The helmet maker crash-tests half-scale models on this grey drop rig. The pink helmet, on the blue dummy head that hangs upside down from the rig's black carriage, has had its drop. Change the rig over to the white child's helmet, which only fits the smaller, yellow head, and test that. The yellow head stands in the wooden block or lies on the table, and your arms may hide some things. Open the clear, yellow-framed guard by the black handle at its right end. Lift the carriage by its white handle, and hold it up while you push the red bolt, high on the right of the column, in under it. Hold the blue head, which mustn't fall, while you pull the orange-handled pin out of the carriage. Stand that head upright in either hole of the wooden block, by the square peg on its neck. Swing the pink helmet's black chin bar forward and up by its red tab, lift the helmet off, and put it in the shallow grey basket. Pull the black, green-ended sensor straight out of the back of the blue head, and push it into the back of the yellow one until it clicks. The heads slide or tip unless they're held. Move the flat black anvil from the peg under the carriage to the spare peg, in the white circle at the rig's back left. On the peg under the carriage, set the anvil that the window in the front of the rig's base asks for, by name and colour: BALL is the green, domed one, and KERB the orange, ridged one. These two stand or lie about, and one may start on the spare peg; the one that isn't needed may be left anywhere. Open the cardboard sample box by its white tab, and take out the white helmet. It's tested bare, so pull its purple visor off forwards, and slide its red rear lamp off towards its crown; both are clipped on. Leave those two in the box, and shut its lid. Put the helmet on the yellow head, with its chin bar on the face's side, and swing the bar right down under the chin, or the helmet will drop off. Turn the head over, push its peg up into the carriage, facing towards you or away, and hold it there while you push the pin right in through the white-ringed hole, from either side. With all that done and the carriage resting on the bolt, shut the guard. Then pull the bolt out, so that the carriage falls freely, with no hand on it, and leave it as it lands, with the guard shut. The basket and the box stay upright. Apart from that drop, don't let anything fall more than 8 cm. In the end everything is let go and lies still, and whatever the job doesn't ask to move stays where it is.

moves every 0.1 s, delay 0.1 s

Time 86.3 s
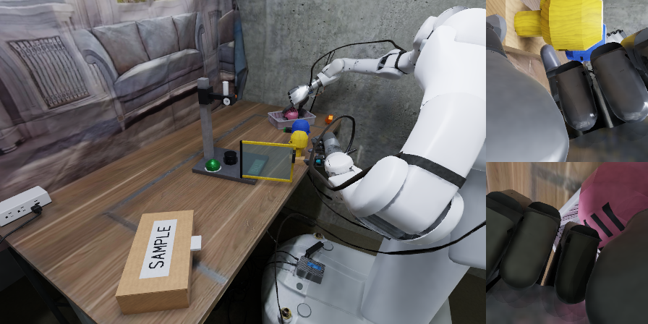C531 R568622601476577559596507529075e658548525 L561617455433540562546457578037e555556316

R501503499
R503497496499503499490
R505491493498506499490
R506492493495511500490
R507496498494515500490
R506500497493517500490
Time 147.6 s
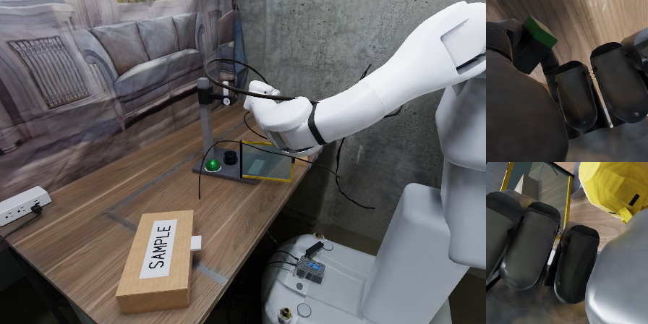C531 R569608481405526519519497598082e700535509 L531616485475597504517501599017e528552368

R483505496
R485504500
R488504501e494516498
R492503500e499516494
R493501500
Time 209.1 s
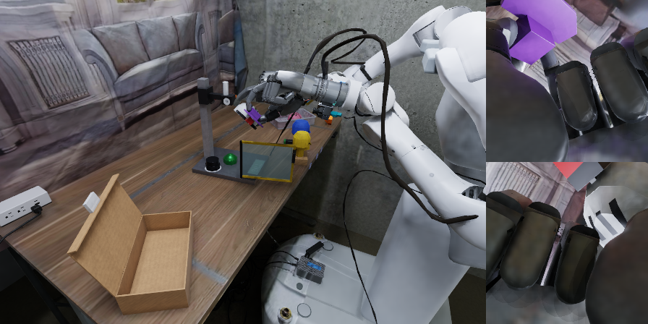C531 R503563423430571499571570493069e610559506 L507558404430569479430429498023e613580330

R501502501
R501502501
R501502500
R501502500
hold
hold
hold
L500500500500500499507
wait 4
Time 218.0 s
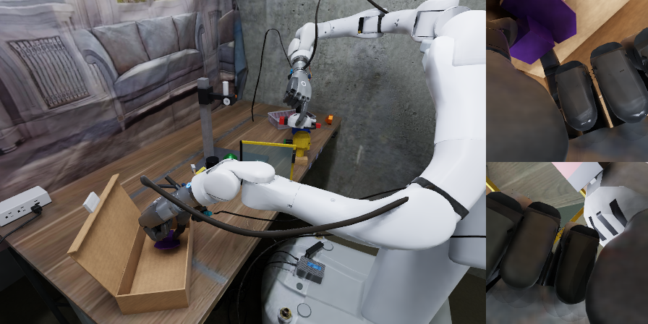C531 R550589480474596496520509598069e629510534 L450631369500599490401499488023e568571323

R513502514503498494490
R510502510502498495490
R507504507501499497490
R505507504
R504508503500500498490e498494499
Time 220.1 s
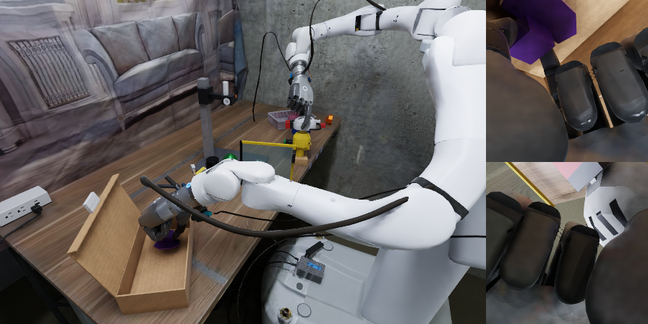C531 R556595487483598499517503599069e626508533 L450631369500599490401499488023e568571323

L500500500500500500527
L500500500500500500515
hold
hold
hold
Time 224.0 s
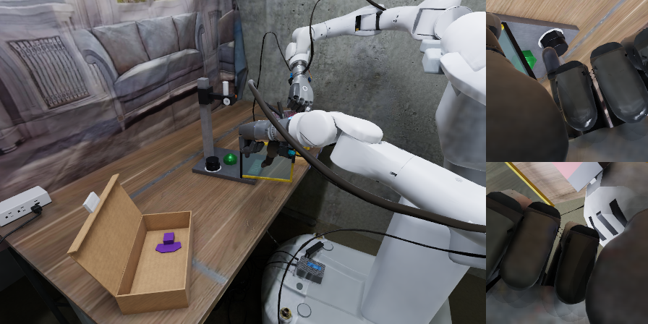C531 R556595487483598499517503599069e626508533 L512593409474596508424474560043e597556300

L520494513500508502500
L520496512500508502500
L526495517501510503500
L532494521501512503500
L522497514501508501500
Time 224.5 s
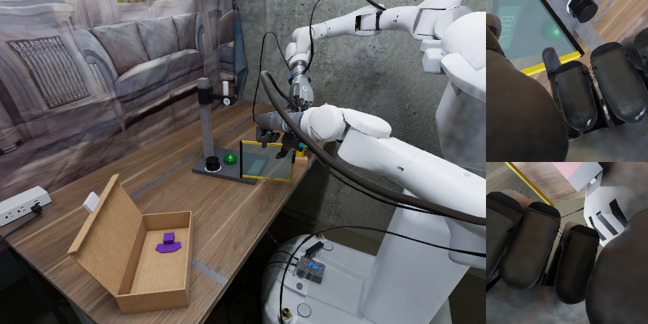C531 R556595487483598499517503599069e626508533 L524590417471595515436470571043e597554299

L521498515501509502500
L526498519501511503500
L532498523502513503500
L522497515501508502500
L521499515501508502500
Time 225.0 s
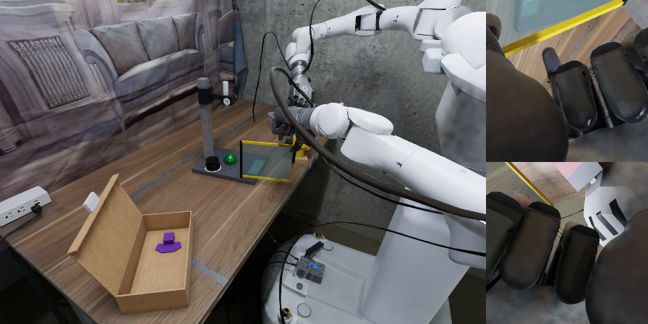C531 R556595487483598499517503599069e626508533 L535589425471593522450466579043e594553298

L525499521502510503500
L530500525503513503500
L521500517502509502500
L519502517501508502500
L522504522502509504500
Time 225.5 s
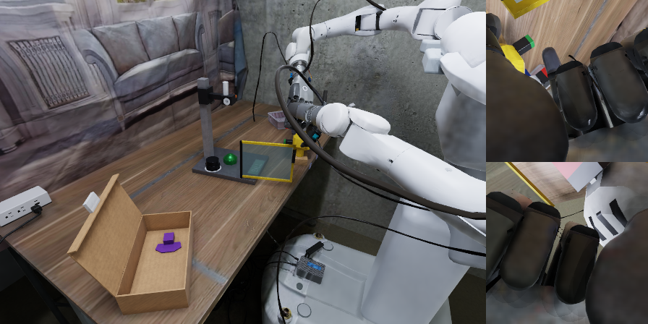C531 R556595487483598499517503599069e626508533 L545589434470591529464461585043e590554300

L528504526503512504500
L520503517502508502500
L517505517502507502500
L518506520503508503500
L520507521503508503500
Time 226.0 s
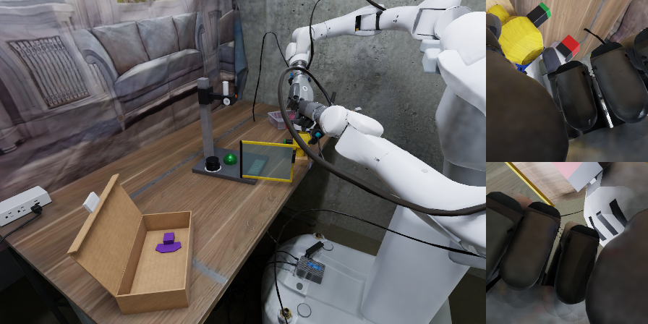C531 R556595487483599499517503599069e626508533 L555591444470587538480455587043e584558303

L517505517502507503500
L512503511501505501500
L508502510501504501500
L507503509501503502500
L508502508501503501500
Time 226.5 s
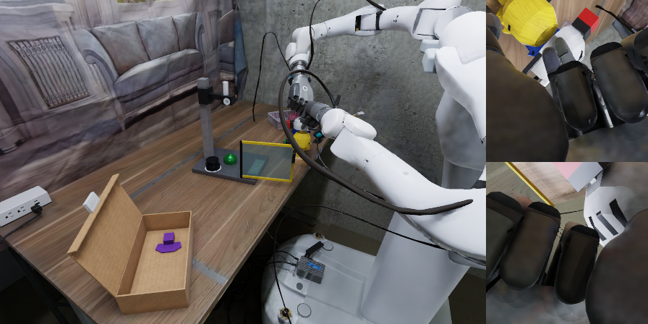C531 R556595487483599499517503599069e626508533 L560593450469585543489453587043e580562307

L507502507501503501500
L505502506
L505502506501502501500
L506501506
L505502505501502501500
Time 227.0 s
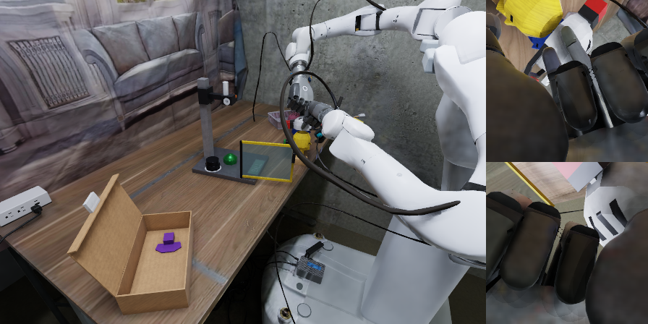C531 R556595487483599499517503599069e626508533 L563594453470584545493451587044e580564309

L503501503
hold
hold
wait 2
R498501497501498501490
R496502495502496502490
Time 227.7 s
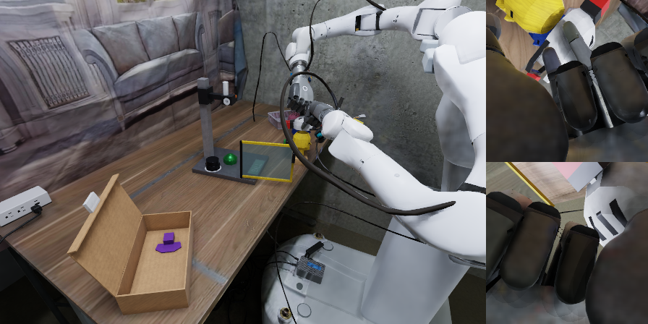C531 R556595486483598500516503599069e625508533 L564594454470584546494450587044e579565310

R494502493503496503490
R494502493502496503490
R494501492502496503490
R494501493502496503490
R495500494501497503490e496493498
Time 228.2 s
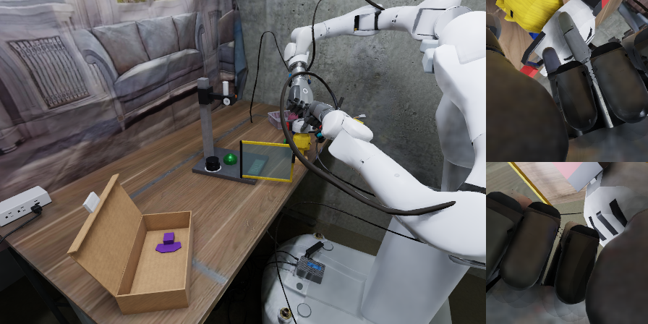C531 R554596483479598502510500600069e623507533 L564594454470584546495450587044e580565310

R497500497e497493499
hold
hold
hold
R498499500
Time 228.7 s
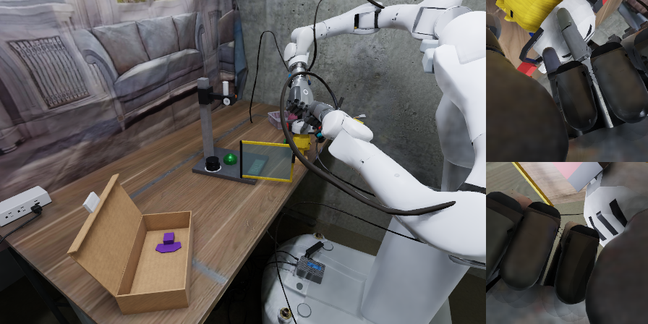C531 R554597483477597502508500600069e623506532 L564594454470584546495450587044e580565310

hold
hold
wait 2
R499501501501499501490
R499503502502498501490
R500506500
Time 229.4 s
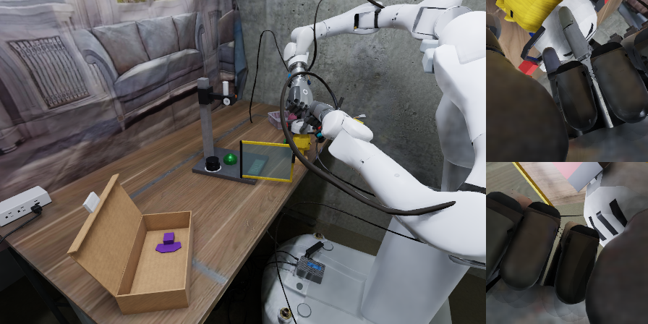C531 R553597483476597503507498600069e623506532 L564594454470584546495450587044e580565310

R501509499
R501512499
R502515499
R501514500
R501513500
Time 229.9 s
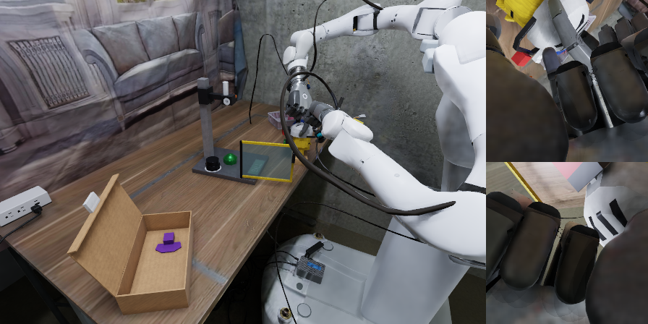C531 R553602483476597503506498600069e622508532 L564594454470584546495450587044e580565310

R501511501
R501511502
R501510501
R502511501
R503512502
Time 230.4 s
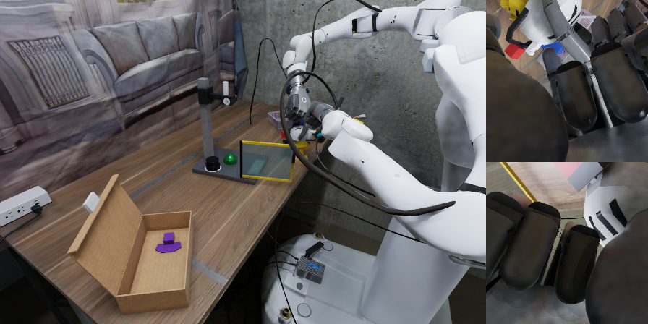C531 R552604482475597502506499600069e621509532 L564594454470584546495450587044e580565310

R503512503
R504511503
R504511503
R504511503
R504511503
R504511503
R504511503
R504511503
R504511503
R504511503
R504511503
R504511503
R504511503
R504511503502500499527
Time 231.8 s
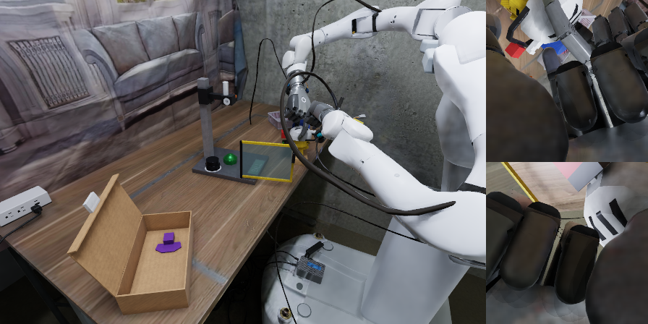C531 R552604482475597502506500600069e621510532 L564594454470584546495450587044e580565310

R504511503502500499527
R505511503502500499521
R503504500
R501502500
R501502500
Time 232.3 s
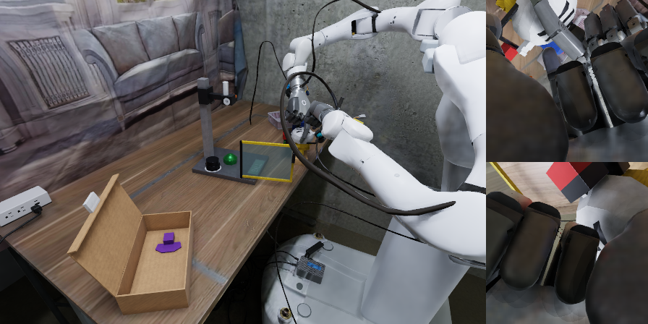C531 R553607483476597503506498600090e621510532 L564594454470584546495450587044e578565311

R501502500
R501502500 L489503499496501498500
L479506497493502496500
R503499500500500506500 L464505499490502496500
R504497499501501512500 L458505501488503494500
R505497498501501510500 L467502502491502497500
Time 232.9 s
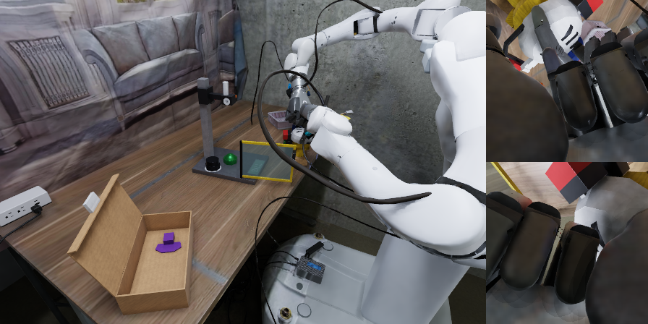C531 R553607484468595505508498600090e627511533 L555597453481592535494464593044e567565317

R506496496501500512500 L468500508491503496500
R505494497501501517500 L472500512489506491500
R507495496501501518500 L464497520488506491500
R507496494500501518500 L467495524488507491500
R506499494500501518500 L475494529489508491500
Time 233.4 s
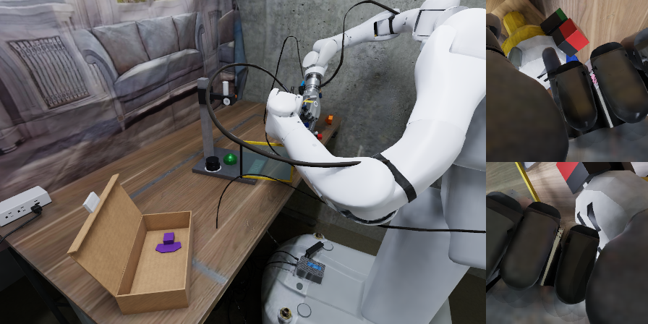C531 R554604484443582508511497599090e648513535 L542597459498599516499484599044e547563335

R506502495501501518500 L479494531489508492500
R506503495500500510500 L487496521493505496500
R505504495499500507500 L492496519494505498500
R500502498500501509500 L497498519493505497500
R502504498500501509500 L497496521494505498500
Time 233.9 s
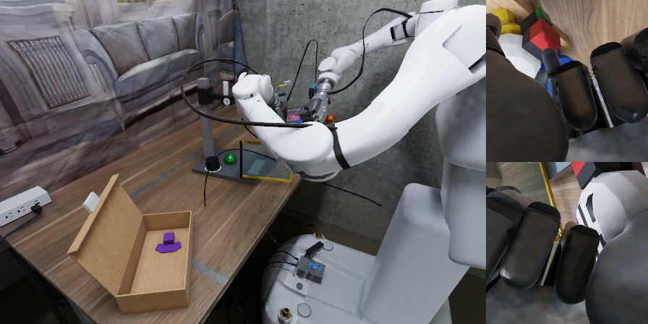C531 R555605483426567511513498599090e662515533 L536596470508600501509498600044e533558357

R503504497500501507500 L497497516495504499500
R502502498500501504500 L498498511496503499500
R502502501500501504500 L499498509497502499500
R500501501500501505500 L499499508497502499500
R501503501500501505500 L500498508497502499500
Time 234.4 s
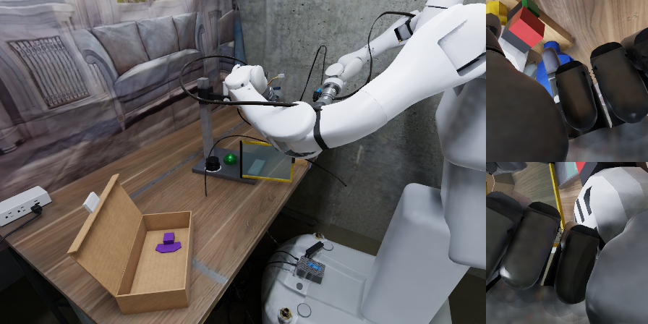C531 R555606482420558511513499599090e666514531 L536595476510599494514505599044e529554370

R500503501501501505500 L500498508498502499500
R500503501501501505500 L500498508498502499500
R501501501500501505500 L499499507498502499500
R501501501 L499499504
hold
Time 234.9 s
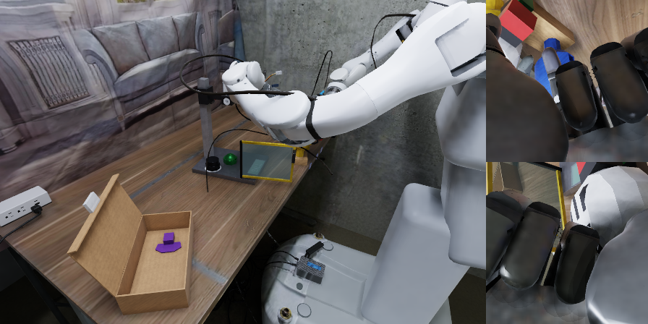C531 R555607482415552513515500599090e667514531 L535594479511599490517508598044e528551376

hold
hold
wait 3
R501497499506500501500
R503494497511500501500
R505492493513499501500
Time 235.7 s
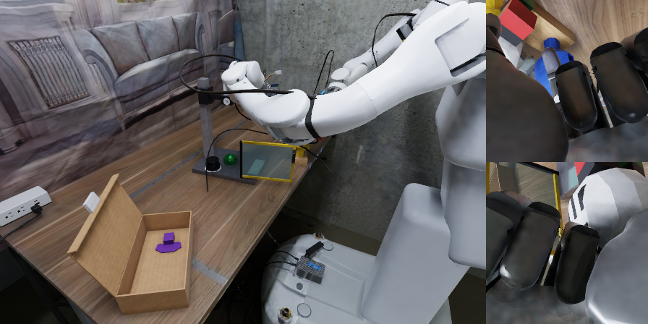C531 R555607483415550517515492598090e668513531 L536594479511599490517508598044e528550377

R504490492513499502500
R503493493507499501500
R502497494
R501500498
hold
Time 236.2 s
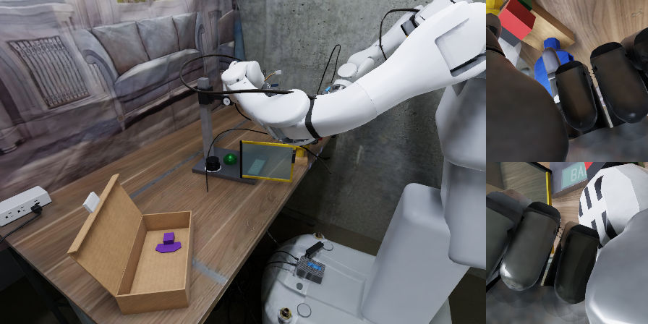C531 R556604481414546522514480597090e668510530 L536594479511599490517508598044e528550377

hold
R500500499500500500460
R500500499500500500460
R500500499500500500460
R500499499500500500460
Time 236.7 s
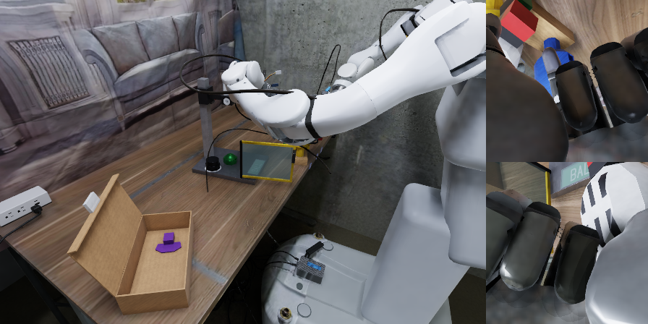C531 R556604481414546522514480597069e668510530 L536594479511599490517508598044e528550377

R500499499500500500460
hold
hold
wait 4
R499499501495500500490
R499499502490500499490
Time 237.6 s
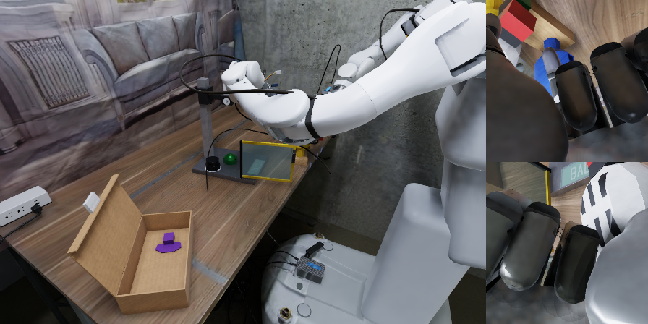C531 R556604480414547521514483598069e668510530 L536594479511599490517508598044e528550377

R498500505487501498490
R498501505486501498490
R498503505488500498490
R498506505491500498490
R500508503496500499490
